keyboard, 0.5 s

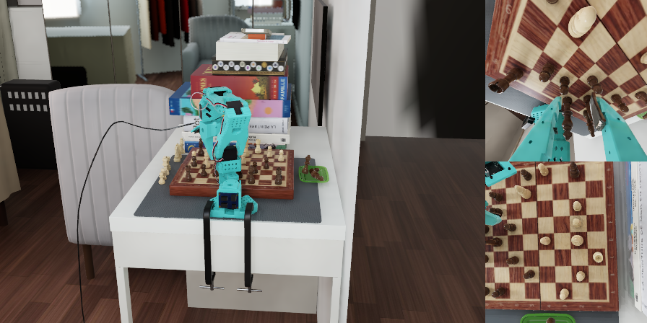R -57 415 1187, -2 100 6, 82 -2 57, 22. Camera 492, 0 34 94, 100 1 0

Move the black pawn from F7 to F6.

> a2 f6 s5 k2 q5 l1 x1
